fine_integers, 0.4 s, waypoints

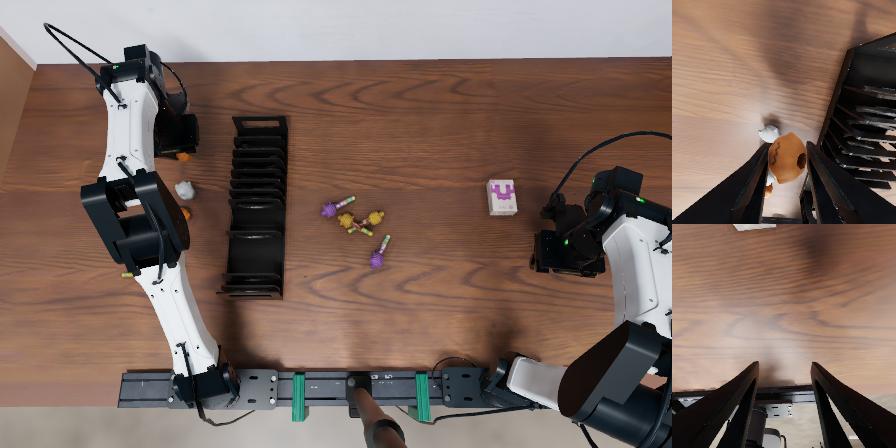R 215 -349 121, 0 0 -100, -11 -99 0, 50. L 460 355 111, 4 -1 -100, 13 -99 1, 36. Camera 19 36 899, 34 1 -94, 0 -100 -1
21466,-34901,12058,-31330,1789,75,4982,46000,35508,11058,31251,2032,650,3630

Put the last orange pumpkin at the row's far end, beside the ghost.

21467,-34890,12067,-31325,1786,75,5024,47141,38379,2319,31186,2923,-44,3148
